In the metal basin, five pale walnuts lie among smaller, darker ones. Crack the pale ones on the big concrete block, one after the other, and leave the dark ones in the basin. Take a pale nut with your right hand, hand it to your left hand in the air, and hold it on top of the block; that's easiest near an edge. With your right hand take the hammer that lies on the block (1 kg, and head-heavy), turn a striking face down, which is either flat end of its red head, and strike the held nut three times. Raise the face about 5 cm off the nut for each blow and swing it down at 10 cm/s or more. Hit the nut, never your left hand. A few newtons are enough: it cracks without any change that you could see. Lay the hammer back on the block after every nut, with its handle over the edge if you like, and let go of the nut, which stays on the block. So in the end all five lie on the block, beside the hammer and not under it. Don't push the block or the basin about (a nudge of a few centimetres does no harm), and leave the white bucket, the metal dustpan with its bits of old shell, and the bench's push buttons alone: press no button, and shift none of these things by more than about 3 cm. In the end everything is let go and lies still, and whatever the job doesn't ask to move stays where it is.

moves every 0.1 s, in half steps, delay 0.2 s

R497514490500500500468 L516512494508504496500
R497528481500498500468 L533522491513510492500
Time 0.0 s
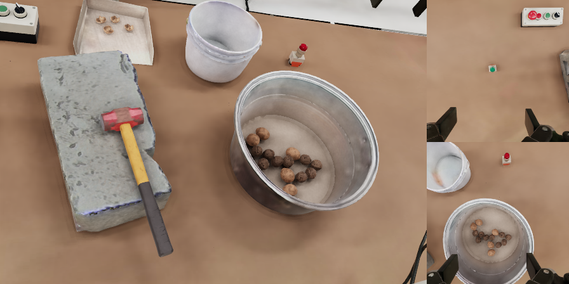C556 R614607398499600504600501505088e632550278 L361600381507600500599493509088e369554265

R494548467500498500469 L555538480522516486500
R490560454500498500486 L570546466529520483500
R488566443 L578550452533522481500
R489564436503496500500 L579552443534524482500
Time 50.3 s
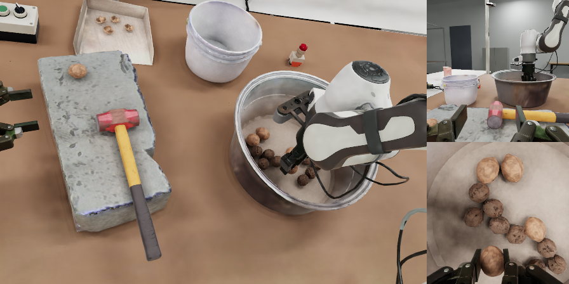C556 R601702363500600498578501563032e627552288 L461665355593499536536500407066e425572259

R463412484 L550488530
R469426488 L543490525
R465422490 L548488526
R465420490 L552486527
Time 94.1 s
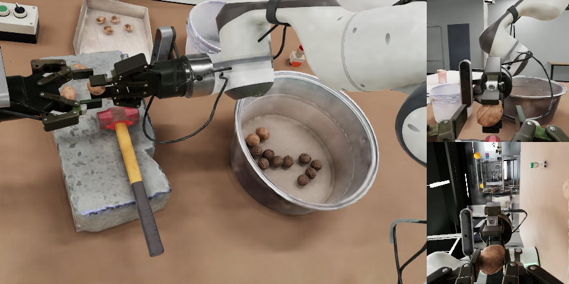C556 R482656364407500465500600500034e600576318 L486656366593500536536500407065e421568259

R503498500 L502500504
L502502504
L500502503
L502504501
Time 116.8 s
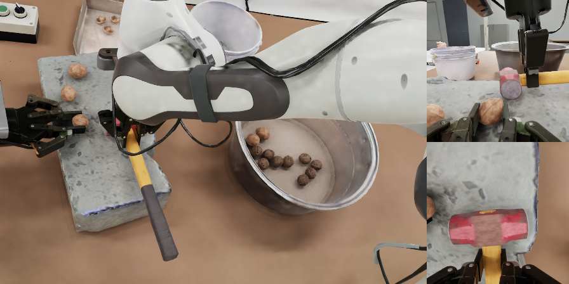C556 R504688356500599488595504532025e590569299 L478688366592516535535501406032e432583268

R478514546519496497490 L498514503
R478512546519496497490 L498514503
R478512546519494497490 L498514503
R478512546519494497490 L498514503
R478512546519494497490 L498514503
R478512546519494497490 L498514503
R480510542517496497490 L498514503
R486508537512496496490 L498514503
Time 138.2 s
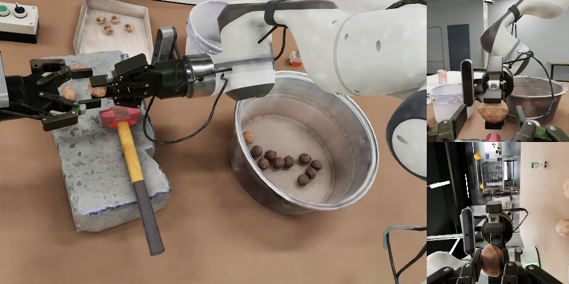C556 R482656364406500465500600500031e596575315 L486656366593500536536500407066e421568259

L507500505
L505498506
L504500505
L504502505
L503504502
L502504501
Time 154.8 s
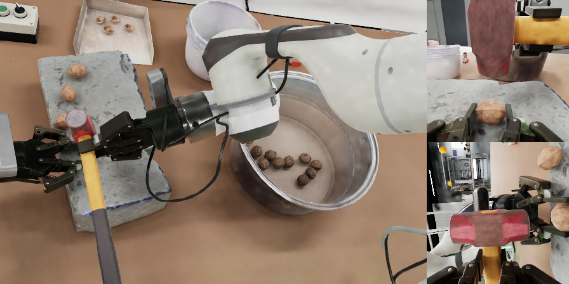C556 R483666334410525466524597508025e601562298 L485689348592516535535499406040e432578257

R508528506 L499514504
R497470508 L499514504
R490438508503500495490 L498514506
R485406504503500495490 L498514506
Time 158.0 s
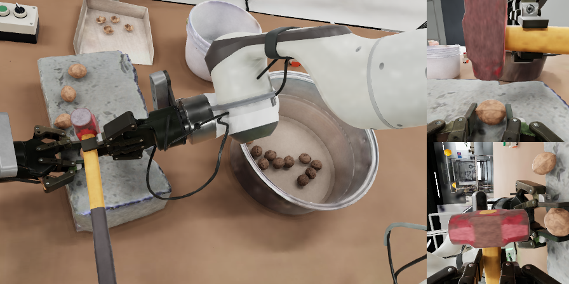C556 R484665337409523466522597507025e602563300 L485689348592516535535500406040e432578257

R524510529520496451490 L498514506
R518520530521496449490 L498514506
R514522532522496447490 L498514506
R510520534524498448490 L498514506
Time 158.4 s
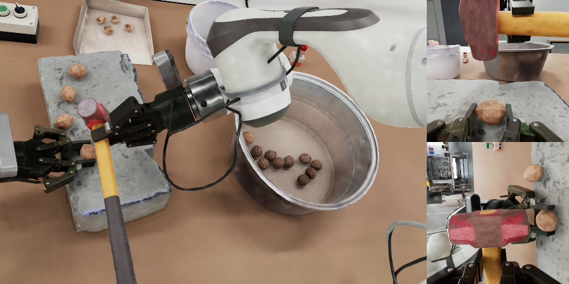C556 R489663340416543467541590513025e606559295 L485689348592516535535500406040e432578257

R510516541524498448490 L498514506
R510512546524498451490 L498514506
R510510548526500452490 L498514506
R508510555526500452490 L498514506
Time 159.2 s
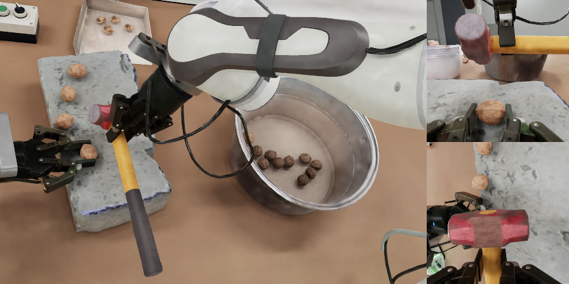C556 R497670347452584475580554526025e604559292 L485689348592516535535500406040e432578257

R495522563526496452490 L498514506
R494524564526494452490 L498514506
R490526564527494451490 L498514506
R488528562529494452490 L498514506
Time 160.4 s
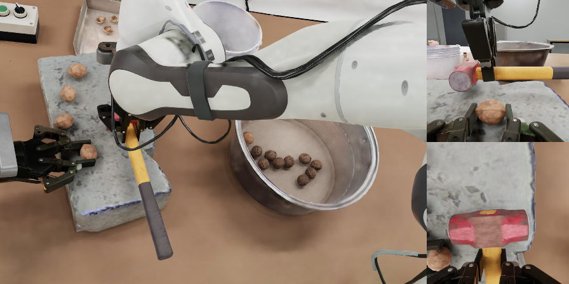C556 R503685357500599489595503531025e589569297 L485689348592516535535500406040e432578257

R479516534516492499490 L498514506
R479518534516492499490 L498514506
R479518534516492499490 L498514506
R480514532516492499490 L498514506
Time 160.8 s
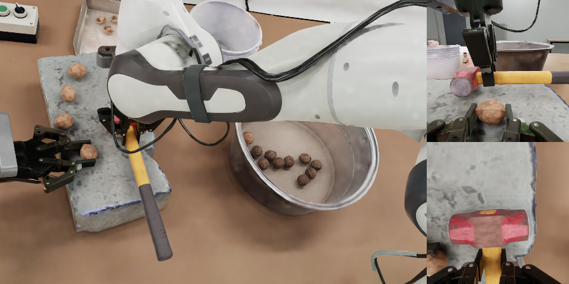C556 R503687357501599489595503531025e588570297 L485689348592516535535500406040e432578257

R480508532516492499490 L498514506
R480504532516492499490 L498514506
R480504532516492499490 L498514506
R480504532516492499490 L498514506
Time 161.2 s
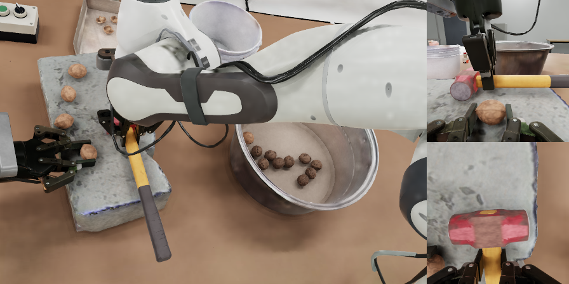C556 R503689357501599489595502531025e587570298 L485689348592516535535500406040e432578257

R480504532516492499490 L498514506
R482502526513492499490 L498514506
R487502518510494500490 L498514506
R492500511506498499490 L498514506
R498500506 L498514506
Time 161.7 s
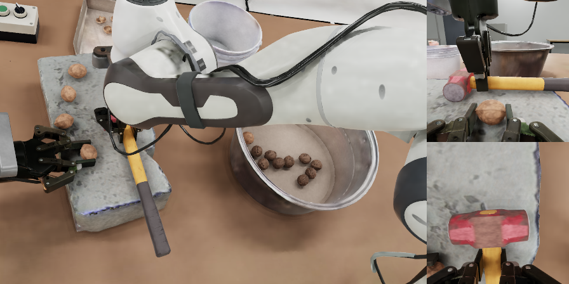C556 R501689360502600494594501534025e586571298 L485689348592516535535500406040e432578257

L498514506
L498514506
L498514506
L498514506
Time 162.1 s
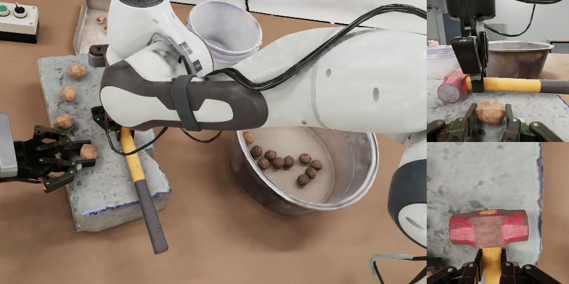C556 R500690361502600496594500534025e585572298 L486689348592516535535500406040e432578257

L498514506
L498514506
L498514506
L498514506
L498514506
L498514506
R503500500500500500528 L499506502499498504514
R503500500500500500528 L500498500499498504512
R503500500500500500528 L500498500499498504512
R506504495498500499519 L500496500499498504510
R511490488497500498506 L501492496
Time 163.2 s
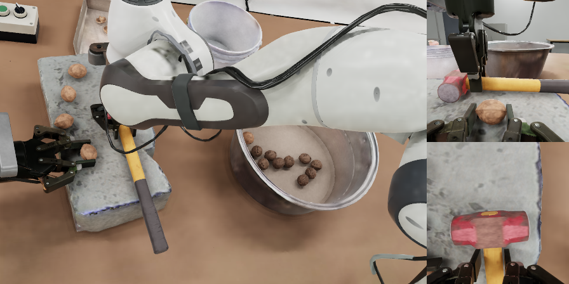C556 R500688362501600497594500534041e585572297 L485689349592516535536500407047e432578257

R511470488 L499492494
R521440495 L488474489
R529414501 L474456484500500500500
R551422511500498500500 L458434480
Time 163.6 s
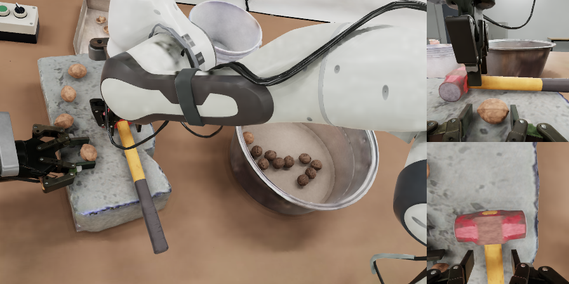C556 R500685362501600496594500534053e587570297 L485689349592517535536500407052e432578257

R567440515 L446416469498502496500
R582472518 L431410469497502490514
R595496515498494499500 L425410472499502484514
R600508514498492499500 L426422477499502480513
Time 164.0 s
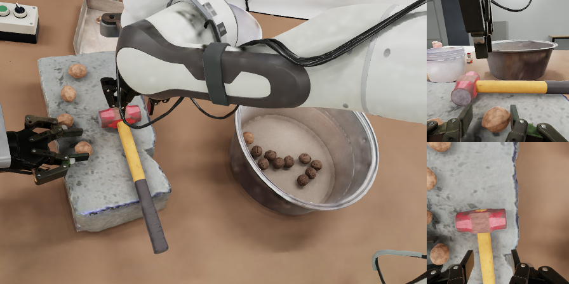C556 R506671365501600497594500533053e593565295 L481684351592518536536503407052e430575256

R598510513499490502500 L429432482500502478500e460470509
R595508515500490503500 L439444486501504481500e478484511
R592506515502490504500 L448454488501504484500
R592506515502490504500 L458466487500506486500
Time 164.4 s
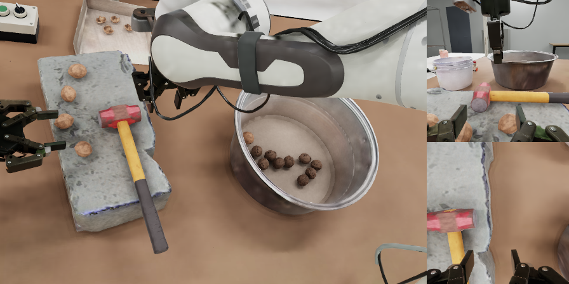C556 R520670370503600497594498533053e599562294 L471675353592512537537502407066e424570257

R590506514501490506500 L462472488499506487500
R590508514501492506500 L466478486498506489500e508508506
R591510517504492505500 L469480485499506492500e512510501
R591514517504492505500 L475484483497506493500
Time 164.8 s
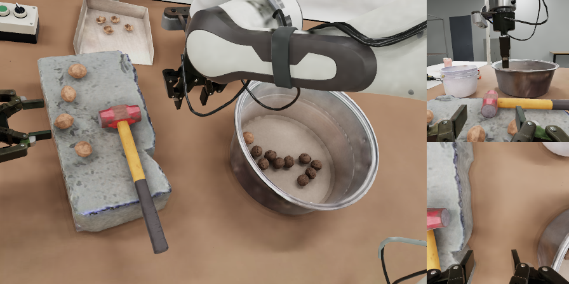C556 R533669374503600497594498535053e606558293 L465671355592506538538502407066e423570259

R589518516504490505500 L478486482496506492500
R587524515504490505500 L480484483494506491500
R587528515504490505500 L479480485494504491500e510508497
R583534514502490504500 L478480487492504490500e510508497
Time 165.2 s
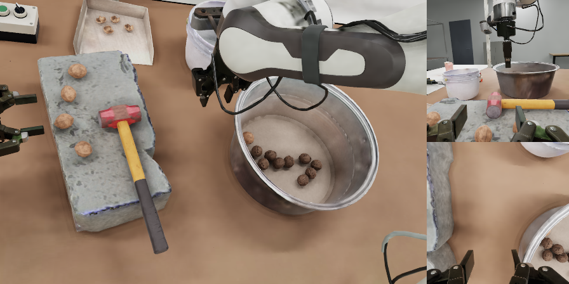C556 R547670379503600498593498536053e612556292 L462670356593504537537504407066e425572260

R581540513502492504500 L478480487492504490500
R578548513502492504500 L481484485493504493500
R575554511502492504500 L485486482493504493500
R572562509502494504500 L490484483493502493500
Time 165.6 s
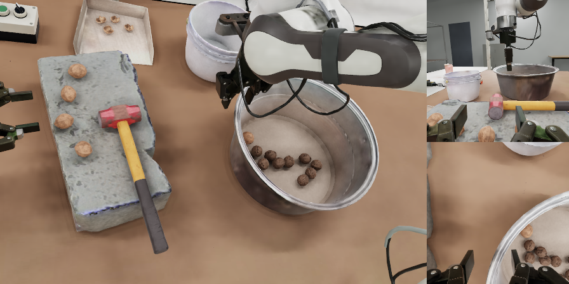C556 R559674383502600498593499537053e615555292 L460669356593502537536504407066e427574261

R566568507502494504500 L491484481493502493500e505502489
R542552503502494504500 L491484481493502493500e506502487
R542564503 L491484481493502493500
R549576503 L494488484493502495500
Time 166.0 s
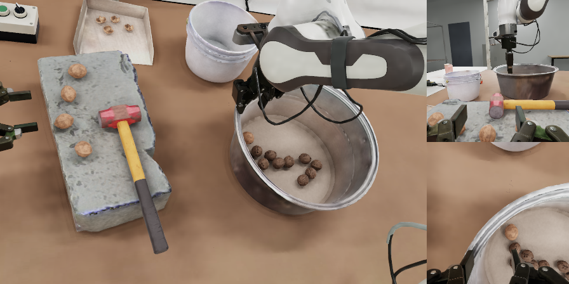C556 R569679385501600499592499538053e617555293 L459669357593502536536504407066e428575261

R549586503 L499494484
R538582498 L502496490
R500500500500500500500 L500500500
R500500500 L500500500
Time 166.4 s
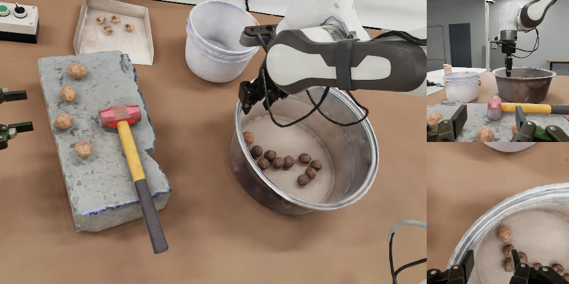C556 R573681386501600500592499539053e618555293 L458667355593501536536500407066e428575260

R490484503
R493490500
R496496495
R497500493
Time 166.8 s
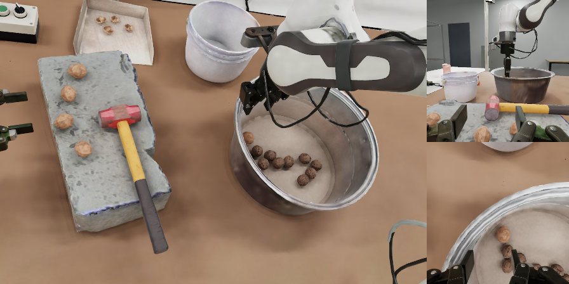C556 R573681387501600501592499539053e618555293 L458667354594501535535500406066e429575259

R497500493
R497500493
R510498490502488504500
R523496484509476509500
R540498477512464514500
R554502472516458519500
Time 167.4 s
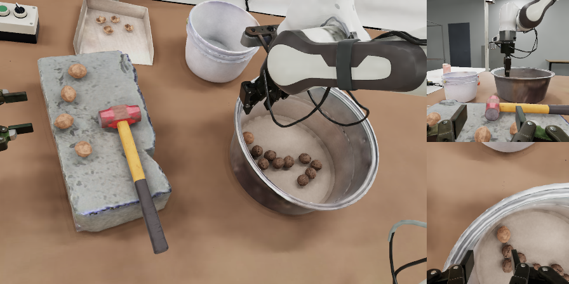C556 R573681387500600501591499541053e619555293 L458667354594501535535500406066e429575259

R555516470520454521500
R548530473520454524500
R532544479519454525500
R521554488519454525500
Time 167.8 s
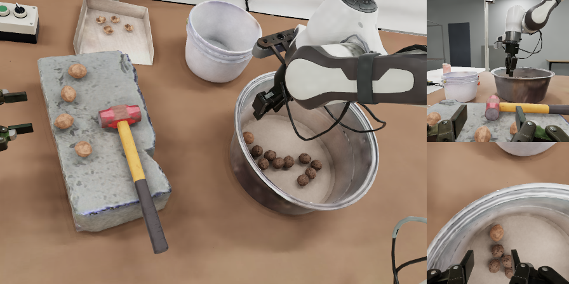C556 R580682385494600507581501559053e624553289 L458667354594501535535500406066e429575259

R515556496518458523500
R515552503517462517500
R515550510516470511500
R515540513513482506500
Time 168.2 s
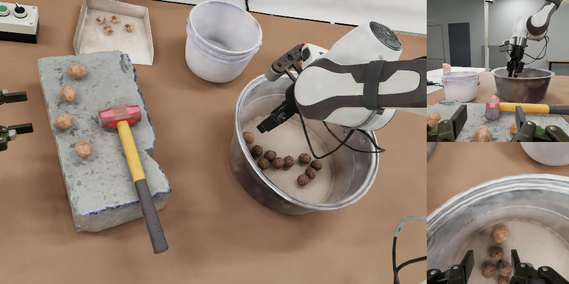C556 R581688382478597511564506577053e626552287 L458667354594501535535500406066e429575259

R514538515512486504500
R512534514510488502500
R512534514510486502500
R514536515509488504500
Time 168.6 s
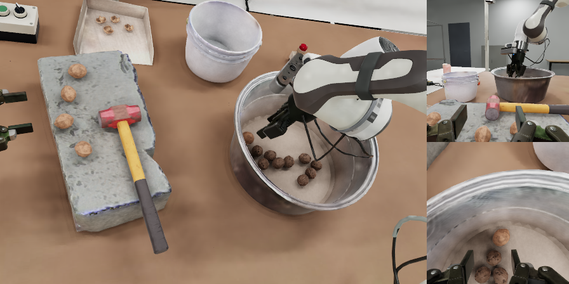C556 R582692382471595513553505585053e624553290 L458667354594501535535500406066e429575260

R516536516509488504500
R516536519510488502500
R515530520509494501500
R512524521507498500500
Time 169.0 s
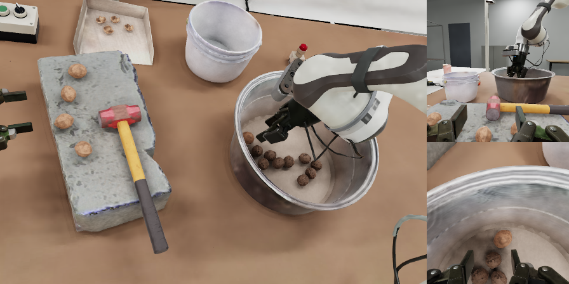C556 R582694381467593513546504589053e622553291 L458667355593501536536500407066e429575260

R511518520
R511516520
R511516520
R512516518
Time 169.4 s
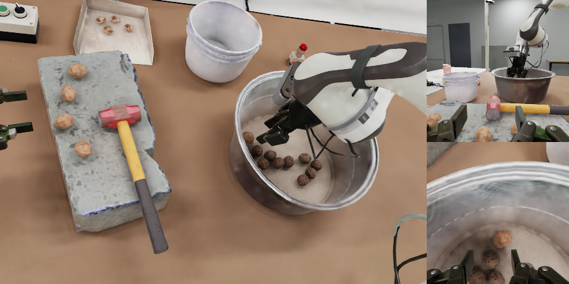C556 R582696381465593513543503590053e621554292 L458667355593501535535500406066e429575260

R511516515
R509512511
R504508508
R499502504
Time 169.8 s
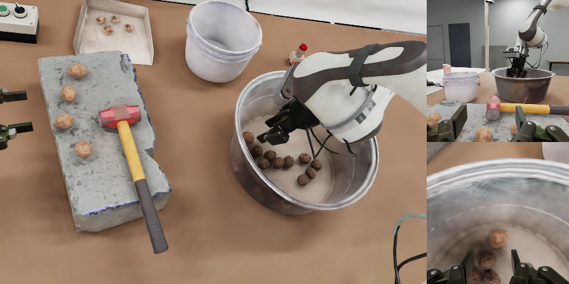C556 R583697383466593515544501590053e621555294 L458667355594501535535500406066e429575260

hold
R498496499
R500496497
R500496497
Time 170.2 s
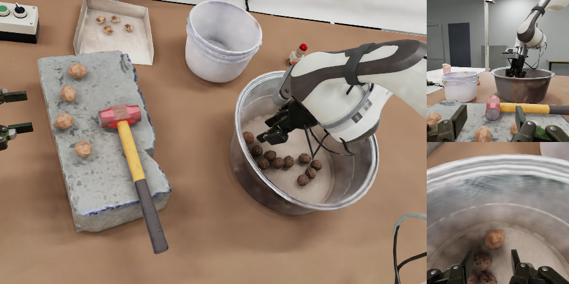C556 R584698384467593516544501590053e619555295 L458667355594501535535500406066e429575260

R500496497
R500496497
R500496497
R500496497
R500496497
R494514501
R488532504
R483550507
R483564510
R486566517
R492554519
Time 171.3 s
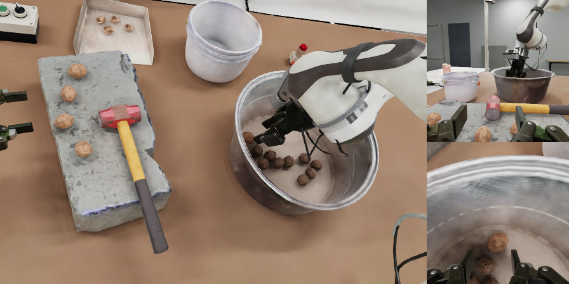C556 R581700383465592516544501590053e618556296 L458667355594501535535500406066e429575260

R493546520
R493538517
R494534515
R494532513
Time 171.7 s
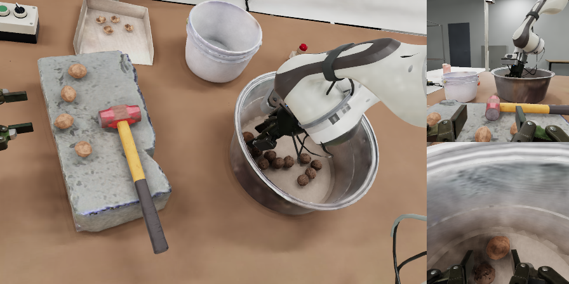C556 R580707384466593516544501590053e613559302 L458667355594501535535500406066e429575260

R495532511
R496532512
R496532512
R496528512
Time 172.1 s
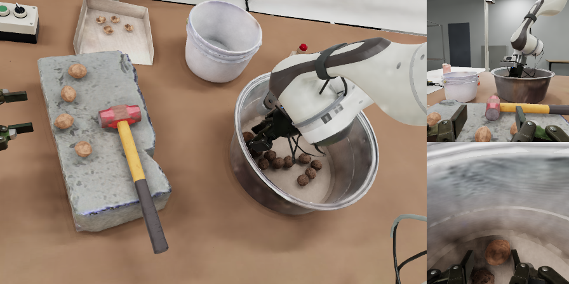C556 R578710384465592516544501590053e611561304 L458667355594501535535500406066e429575260

R499522512
R500518510
R501514508
R501512508
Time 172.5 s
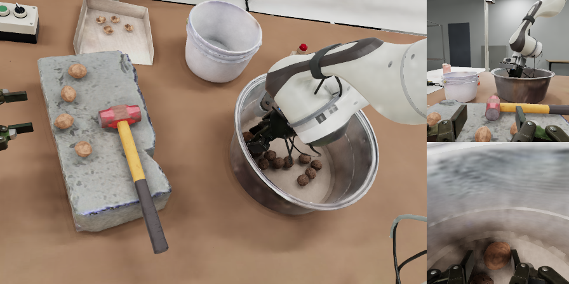C556 R578712385466593516544501590053e610562306 L458667355594501535535500406066e429575260

R503512507
R503512507
R502510504
R500506503
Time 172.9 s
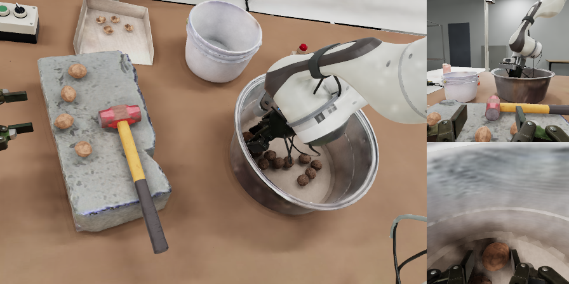C556 R578712386466593516544501590053e610563307 L458667355594501535535500406066e429575260

hold
hold
hold
hold
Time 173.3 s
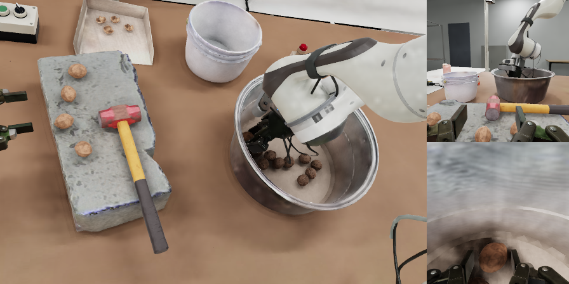C556 R578714386466593515544501590053e609564308 L458667355594501535535500406066e429575260

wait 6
R500498497500500500460
R500498497500500500460
R500498497500500500460
R500498497500500500464
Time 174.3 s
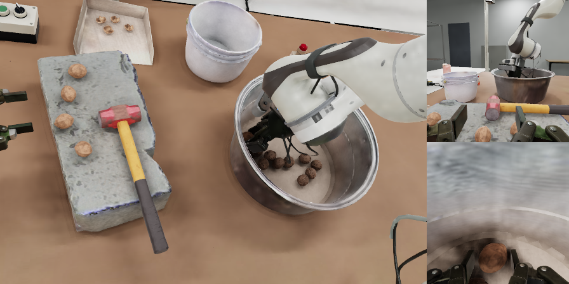C556 R578714386466593516544501590044e609564308 L458667355594501535535500406066e429575260

R500498497500500500464
R500498497500500500464
R509474494 L521492508
R517448490 L542484517
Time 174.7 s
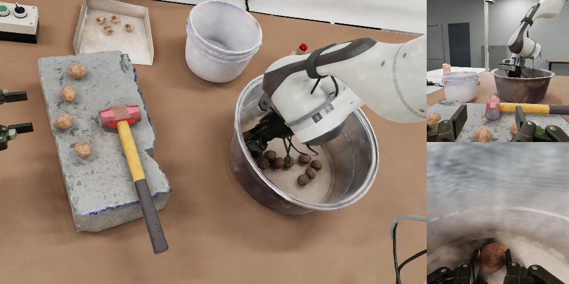C556 R578714386466593516544501590037e610563307 L458667355594501535535500406066e429575260

R518420485492502504490 L560478522
R519400479487502508490 L570472525
R512400472482504512490 L567470523
R505398469476504517490 L563466522496494495500
R497402466469506520490 L560464522495494494500e475470483
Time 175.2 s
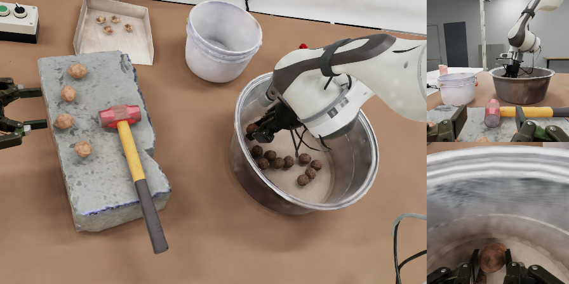C556 R579704388465592515545503589037e614559302 L465666357594502533533503406066e429575259

R496416471469504517490 L552466519493492493500e471468489
R497416476467506516490 L548462519494492491500
R494412484466506518490 L542460517494492491500
R495420489467506516490 L536464515494492491500
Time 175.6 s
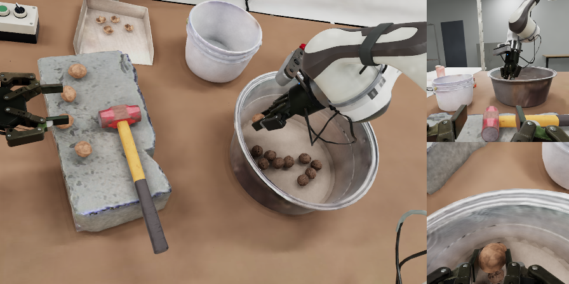C556 R577690385455589505546519587037e622554294 L474664360595503532532504405066e429575257

R489420492467506516490 L531470515494492491500
R482420490465506515490 L531472512493492493500e473476496
R484432489468504511490 L528476509493494493500e472476498
R474438489466504510490 L526474508491494491500
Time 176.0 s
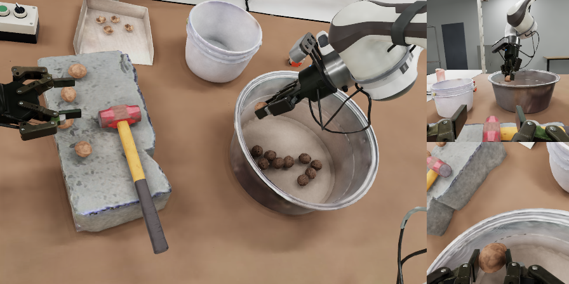C556 R573677383444582494545536582037e626553291 L478661362595502533532505406066e428573257

R466442486465506512490 L524470512491494491500
R450448484462506515490 L521472512493492493500
R438456488461508517490 L518474513493492493500
R426470490460508519490 L519476511491494491500
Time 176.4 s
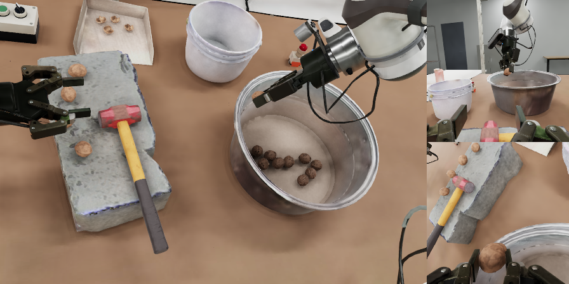C556 R567666381436575484542552575037e627553291 L482660363595503533532504406066e427572256

R420486493461508517490 L518476510491494491500e475480504
R414502494460508516490 L519476511491494491500e475480504
R411510494460508516490 L519476511491492491500
R411512494459506517490 L513476509494494491500
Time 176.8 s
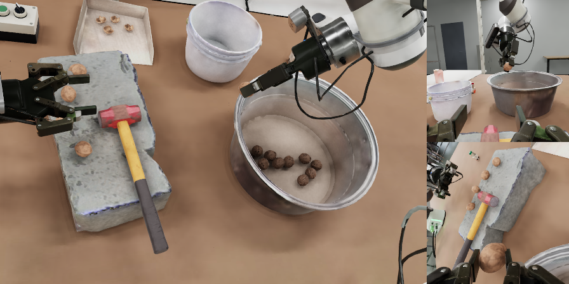C556 R555658378426563476536567564037e626554293 L485659364595503533532504405066e426572256

R411512494459506517490 L508478506494494491500
R411512494459506517490 L504482505493494493500
R411512494459506517490 L502482504493494493500
R411510494459506517490 L500482503493494493500e473478503
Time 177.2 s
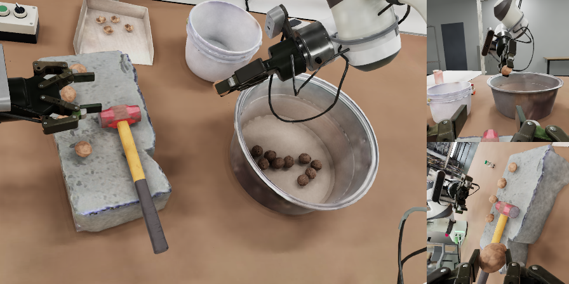C556 R541657375419549469529581551037e621557300 L486658365595502533532504406066e425571257

R413510493459504517490 L502482501493494493500e473478503
R413510493459504517490 L500482503495494494500
R413510495459504517490 L500484503496494495500
R413510495459504517490 L497492500
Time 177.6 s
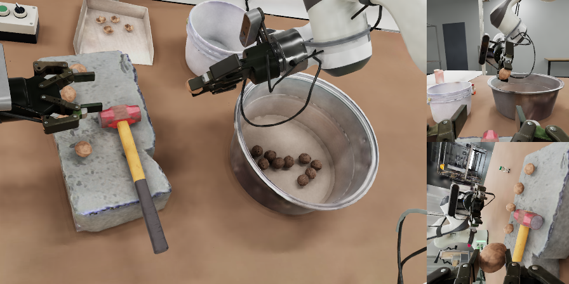C556 R527656372412533465521591536037e616560305 L487658365594502534534502406066e424570258

R413510493460504519490
R413512493459504520490 L496508495
R412512490459502520490 L496510495
R413514488461502517490 L498508496
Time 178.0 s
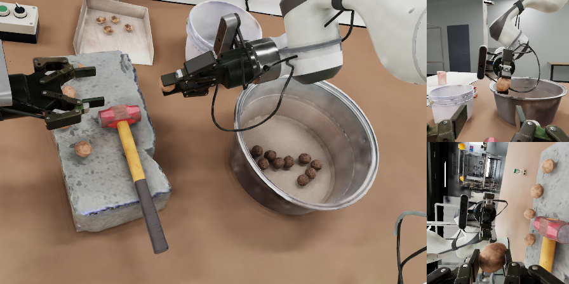C556 R512654370408517465511597520037e611565311 L487655366593500536536500407066e421568258

R413514485466500513490 L500504497
R440514492475498507490
R445512491483496503490
R450512492487496501490
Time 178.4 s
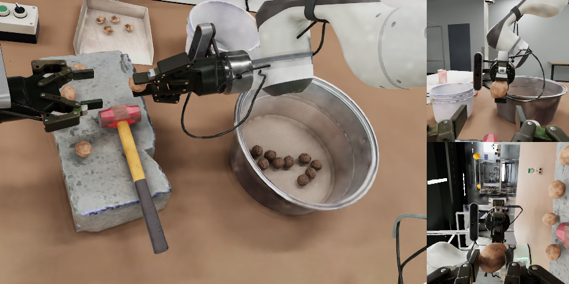C556 R499654367406503466501600506037e606569315 L486656365593500536536500407066e421568258

R448512491490496498490
R457518492491496496490
R460522494490498493490
R463524496490498493490 Le497500505
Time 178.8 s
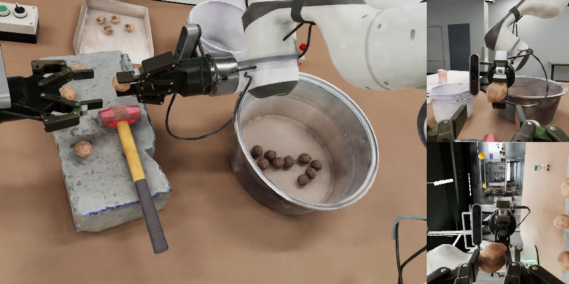C556 R492653365406499465498600504037e604571316 L486656365593500536536500407066e421568258

R466524496490498493490 Le497500505
R468526497492498494490
R471526497492498494490
R472526498492498494490
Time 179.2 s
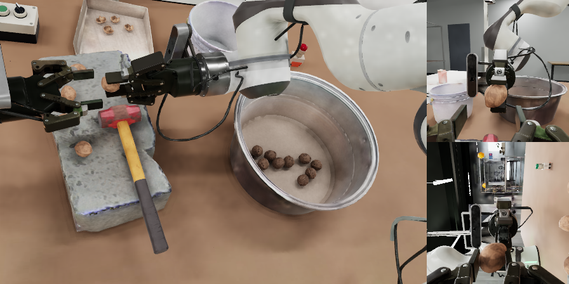C556 R488652363406499465498600503037e602572316 L487656365593500536536500407066e421568258

R472526498492498494490
R474526499492498494490
R477526501492498494490
R483526503492498494490
